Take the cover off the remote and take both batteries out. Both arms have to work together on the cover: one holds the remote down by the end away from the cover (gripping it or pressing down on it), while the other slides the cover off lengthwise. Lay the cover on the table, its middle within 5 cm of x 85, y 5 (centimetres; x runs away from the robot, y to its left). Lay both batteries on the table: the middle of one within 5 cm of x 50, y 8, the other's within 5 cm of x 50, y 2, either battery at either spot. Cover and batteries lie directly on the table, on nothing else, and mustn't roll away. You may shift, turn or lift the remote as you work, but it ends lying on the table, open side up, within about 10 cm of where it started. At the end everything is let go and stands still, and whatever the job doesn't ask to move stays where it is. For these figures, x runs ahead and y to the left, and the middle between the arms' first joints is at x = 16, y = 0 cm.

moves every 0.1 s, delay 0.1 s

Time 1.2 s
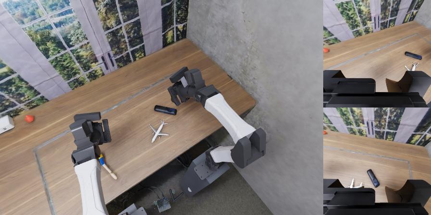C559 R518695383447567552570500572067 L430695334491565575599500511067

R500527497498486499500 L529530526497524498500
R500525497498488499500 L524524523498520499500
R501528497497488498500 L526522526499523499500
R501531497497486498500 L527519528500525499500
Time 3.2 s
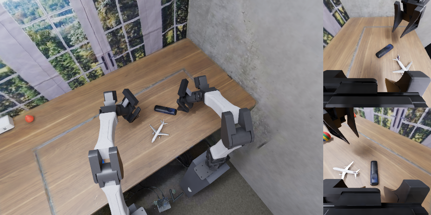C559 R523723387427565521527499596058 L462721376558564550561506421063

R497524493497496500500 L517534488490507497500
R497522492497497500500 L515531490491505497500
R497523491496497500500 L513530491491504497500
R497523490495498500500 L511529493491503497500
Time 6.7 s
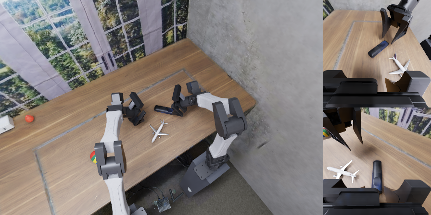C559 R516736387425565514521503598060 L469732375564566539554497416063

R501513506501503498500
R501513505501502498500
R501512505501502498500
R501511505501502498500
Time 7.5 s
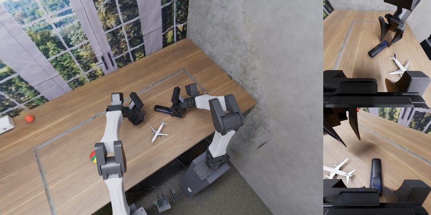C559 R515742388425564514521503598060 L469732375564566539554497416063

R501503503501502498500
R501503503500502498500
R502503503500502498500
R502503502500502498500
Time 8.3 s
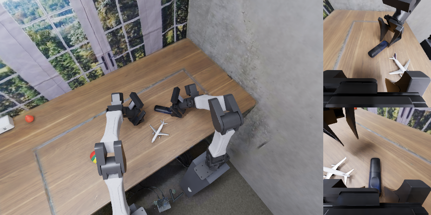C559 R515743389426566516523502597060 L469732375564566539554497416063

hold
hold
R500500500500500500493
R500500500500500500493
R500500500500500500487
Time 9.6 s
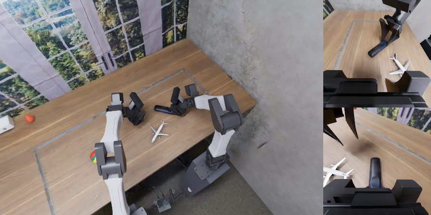C559 R516743389426566516523502597038 L469732375564566539554497416063

R492497501500490500490
R488496502500486500490
R486496501500482500490
R487496497499481500490
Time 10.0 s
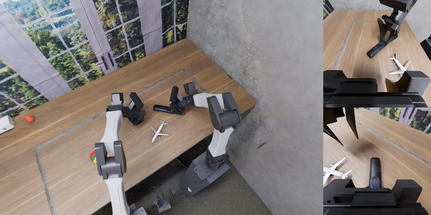C559 R514743391426566512517501599038 L469732375564566539554497416063

R487496495498480501490
R488496493498480501490
R487496492498480501490
R487496491498481501490
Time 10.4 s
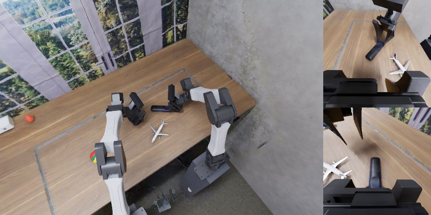C559 R510743393426567501502501600038 L469732375564566539554497416063

R487496490498481502490
R488496491498482502490
R489496491497482502490
R489496492498483502490
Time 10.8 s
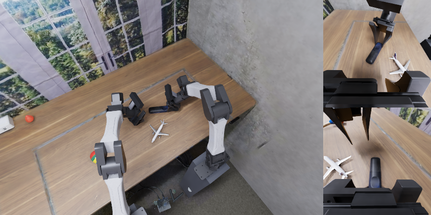C559 R507743394427567489486501599038 L469732375564566539554497416063

R489496492498483502490
R489496491498483502490
R489496492498483501490
R490496492498484501490
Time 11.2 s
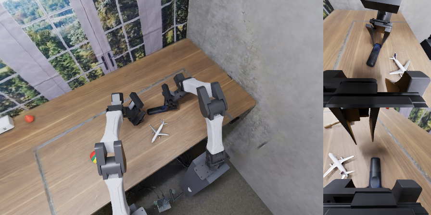C559 R504743395429567479473501596038 L469732375564566539554497416063

R491496492498484501490
R491497492498484502490
R491497493498485502490
R493497493498488502490
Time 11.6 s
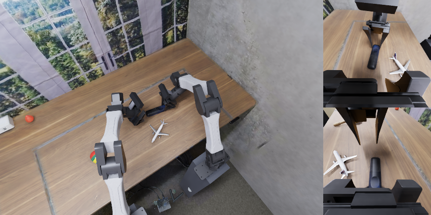C559 R501743395432567469460502592038 L469732375564566539554497416063

R493498493498488501490
R492500493498488501490
R493500494498489501490
R496500493499492501490
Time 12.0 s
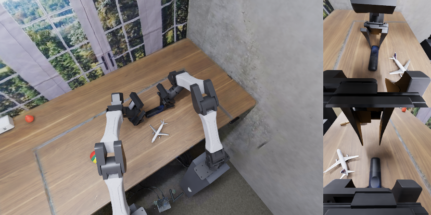C559 R499743396435566463451502587038 L469732375564566539554497416063

R499500493499494501490
R499500494499496501490
R499500495498497500490
R499500495498497500490
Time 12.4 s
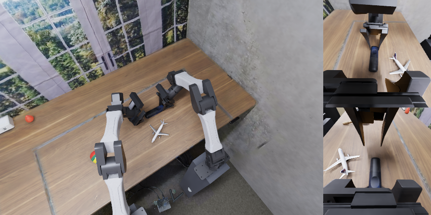C559 R498743395436566461448501585038 L469732375564566539554497416063

R499500495498498500490
R499500496
R500500497
hold
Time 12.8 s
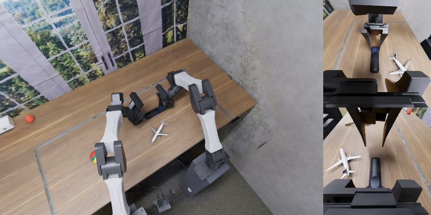C559 R498743394437566459446502584038 L469732375564566539554497416063

hold
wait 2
L506501505
L513502509
L518503514
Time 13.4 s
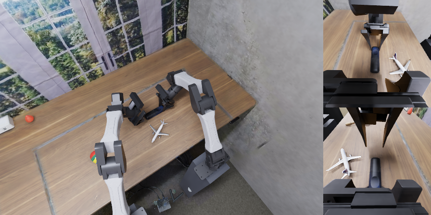C559 R498743394437566458446502584038 L470733375564567539554497416063

L521499518502499500500
L520493522504498500500
L517489523505498500500
L510487521505498500500
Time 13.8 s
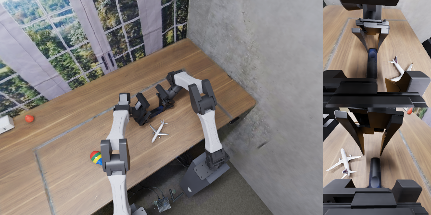C559 R498743394437566458446502584038 L477737377564567536552495415063

L507490518504498500500
L506494515503497500500
L503494513503497500500
L503496511503498500500
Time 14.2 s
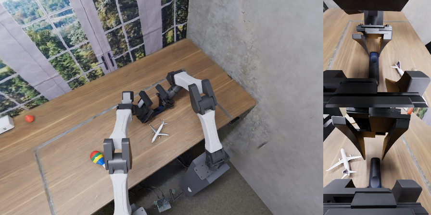C559 R498743394437566458446502584038 L479738381564567538553497415063

L503496510
L502498509
L501501508
L501500506
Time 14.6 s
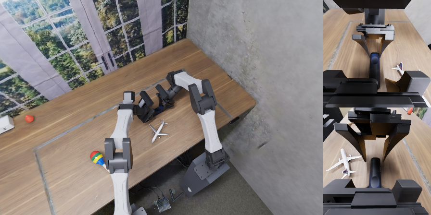C559 R498743394437566458446502584038 L480739382564567539554499416063

L501502504
L502503503
L502503503
L502504501
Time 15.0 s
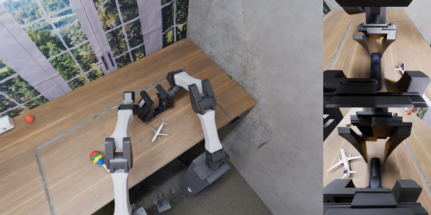C559 R498743394437565458446502584038 L480739383563566540554500416063

L501503500
L501502500
hold
hold
L501502499
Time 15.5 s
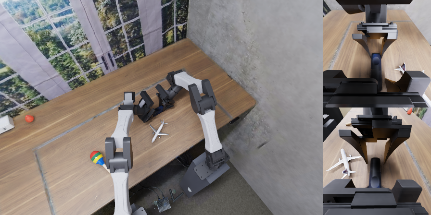C559 R498743394437565458446502584038 L480740384563566541554500416063

L501502500
hold
hold
hold
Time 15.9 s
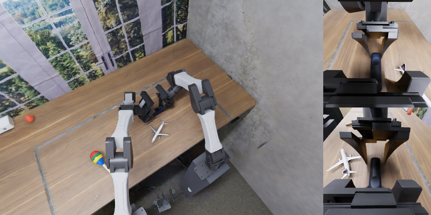C559 R498743394437565458446502584038 L481741383563566540554499416063

hold
L500499500
L500498500
L500498500
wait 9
L499498500
L499498500500500500493
L500498500500500500493
L500498500500500500487
L500498500500500500487
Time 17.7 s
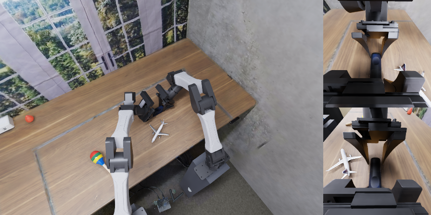C559 R498743394437565458446502584038 L481741383563566540554499416052

L500498500500500500493
L500498500500500500487
L500498500500500500487
L500498500500500500487
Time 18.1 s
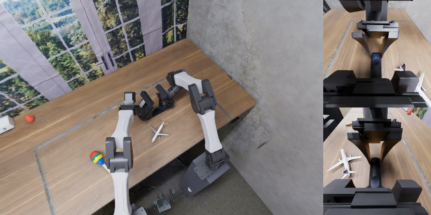C559 R498743394437565458446502584038 L481741383563566541555499416038

L500498499500500500487
L500498499500500500493
L500498499500500500493
L497498497500500500493
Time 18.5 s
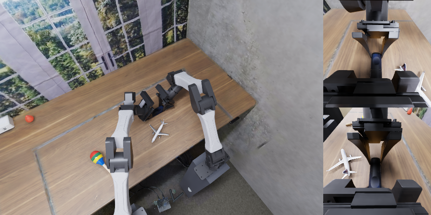C559 R498743394437565458446502584038 L481741384563566541555499416037

L494498496
L491498493
L490498491
L484498487
L479497484
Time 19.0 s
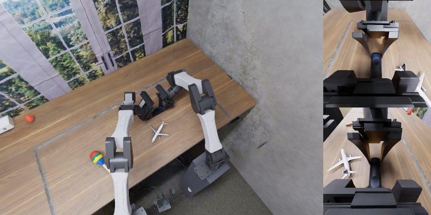C559 R498743394437565458446502584038 L480741383563566541555499416037

L476490482
L476485483
L481482485
L487477489
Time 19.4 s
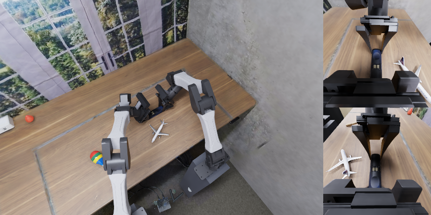C559 R498743394437565458446502584038 L475740380563566540555498417037

L492474492
L495473494503502500490
L496471496503502500490
L495469498504502500490
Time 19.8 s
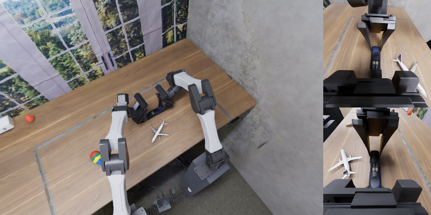C559 R498743394437565458446502584038 L473739377563568538555495417037

L495466500505501500490
L494465501506501500490
L495467502506501500490
L495469504507501500490
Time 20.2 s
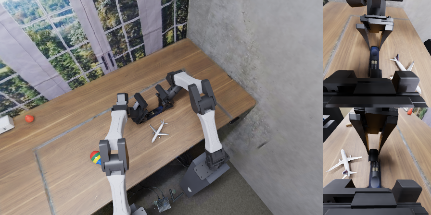C559 R498743394437565458446502584038 L473738376563569536555494417036

L495471504507501500490
L496473504507501500490
L496473504507501499490
L496473504507501499490
